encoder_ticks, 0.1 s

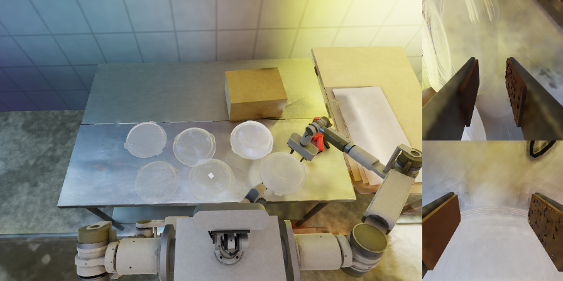R joints -20 46 -71 75 71 78, 544 -430 32, 7 -7 -99, -73 -68 0, 58. L joints 62 99 -80 12 55 34, 348 -213 50, 53 -55 -64, -44 47 -77, 24. Camera -94 34 1317, 51 0 -86, -2 -100 -2
1825,2569,1235,2897,2856,2933,58,2758,3170,1139,2187,2674,2431,24

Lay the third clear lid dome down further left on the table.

1825,2569,1235,2897,2856,2933,58,2765,3176,1144,2193,2673,2436,24
